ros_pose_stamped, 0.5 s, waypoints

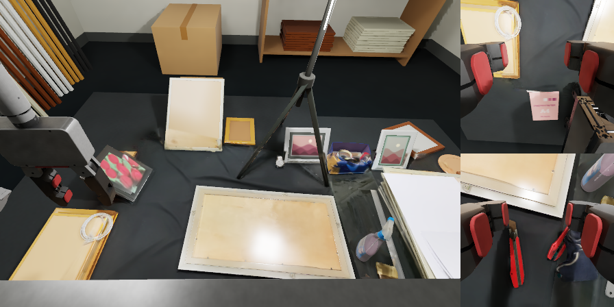R 298 -419 84, 47 -1 -88, 13 -99 8, 106. L 481 430 378, -4 2 -100, -2 -100 -2, 106. Base. Camera 137 1 964, 67 -1 -74, 0 -100 0
right_pose: {position: {x: 0.2979, y: -0.4192, z: 0.0841}, orientation: {x: 0.967, y: 0.072, z: 0.242, w: 0.022}}
right_gripper: {position: 0.1060}
left_pose: {position: {x: 0.4810, y: 0.4301, z: 0.3784}, orientation: {x: -1.000, y: 0.010, z: 0.022, w: 0.011}}
left_gripper: {position: 0.1060}
base: {forward: 0.0000, left: 0.0000, turn_left: 0.000}

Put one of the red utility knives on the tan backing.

right_pose: {position: {x: 0.2113, y: -0.3914, z: 0.0520}, orientation: {x: 0.992, y: 0.120, z: 0.024, w: 0.003}}
left_pose: {position: {x: 0.4808, y: 0.4303, z: 0.3784}, orientation: {x: -1.000, y: 0.010, z: 0.022, w: 0.011}}
base: {forward: 0.0002, left: 0.0001, turn_left: 0.002}
